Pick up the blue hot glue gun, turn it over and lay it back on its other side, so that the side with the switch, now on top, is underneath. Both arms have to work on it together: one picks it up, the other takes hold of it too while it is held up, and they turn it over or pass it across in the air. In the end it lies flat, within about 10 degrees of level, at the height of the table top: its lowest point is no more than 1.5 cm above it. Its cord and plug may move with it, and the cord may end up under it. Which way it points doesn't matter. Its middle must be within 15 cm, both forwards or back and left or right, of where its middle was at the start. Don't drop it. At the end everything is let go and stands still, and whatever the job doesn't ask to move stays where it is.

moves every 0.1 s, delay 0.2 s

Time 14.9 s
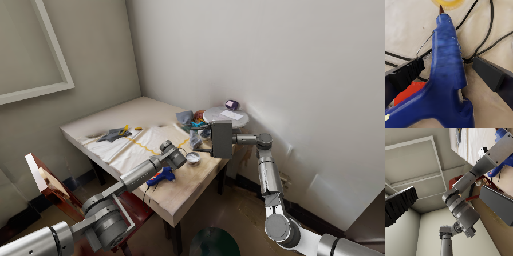C532 R501612406403513519509597477096e569633318 L462681430488588545596500526078e427625330 E500532

L499502501500499500460
L500500500500499500460
L501500500500500500460
L500500500500500500460
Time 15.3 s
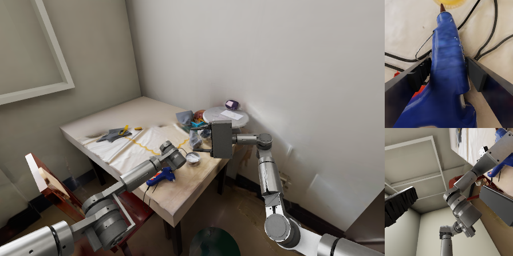C532 R501612406403513519509597477096e569633318 L462683431488588545596500527051e427624330 E500532

L500500500500500500460
L500500500500500500460
L500494500
L500488500
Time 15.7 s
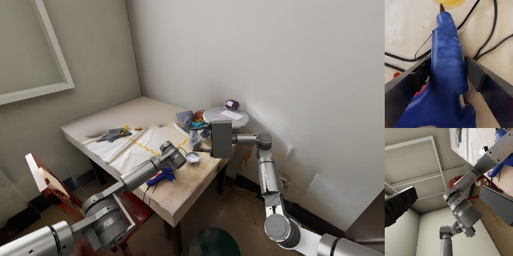C532 R501612406403513519509597477096e569633318 L462683431488588545596500527050e427624330 E500532

L500486500
L500487500
L500487501
L500486501e494494507
